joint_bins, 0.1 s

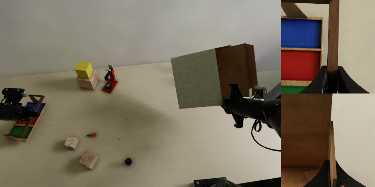R joints -31 78 -38 47 33 14, 306 -383 182, 64 11 -76, -75 -13 -65, 2. L joints 23 104 -57 -27 32 53, 366 398 104, 39 -10 -92, -18 -98 3, 13. Camera 4 -34 723, 57 -5 -82, -9 -100 0

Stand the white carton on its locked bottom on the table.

121 125 131 127 114 115 0 133 124 141 120 121 141 0
